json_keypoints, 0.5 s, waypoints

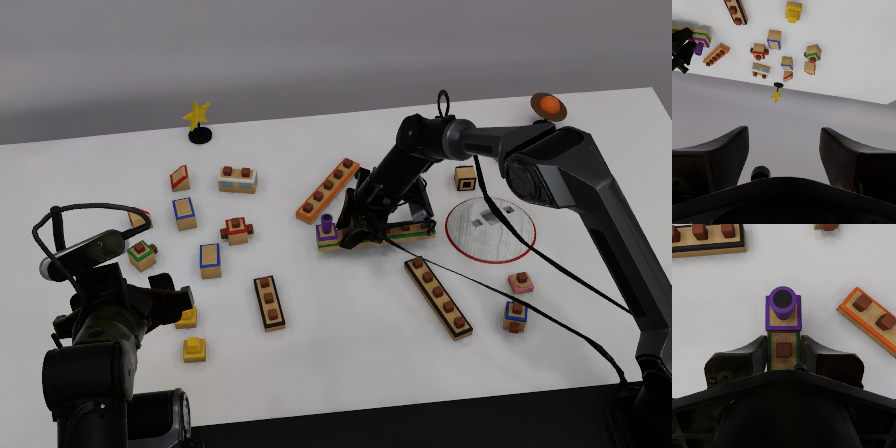R 416 33 41, -1 51 -86, 100 4 1, 31. L 127 311 297, 84 -4 -54, -5 99 -16, 57. Camera -489 151 1047, 68 -7 -73, -11 -99 0
{"right": {"points": [417.9, -28.3, 144.6, 390.9, 32.0, 41.2, 441.9, 34.1, 41.7]}, "left": {"points": [26.1, 316.0, 361.6, 125.1, 349.1, 290.8, 129.1, 272.8, 303.1]}}

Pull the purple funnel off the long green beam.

{"right": {"points": [364.7, -28.4, 191.9, 412.4, 23.4, 94.2, 429.5, 23.1, 104.4]}, "left": {"points": [134.9, 272.0, 366.4, 227.2, 261.4, 281.5, 239.8, 209.8, 335.5]}}
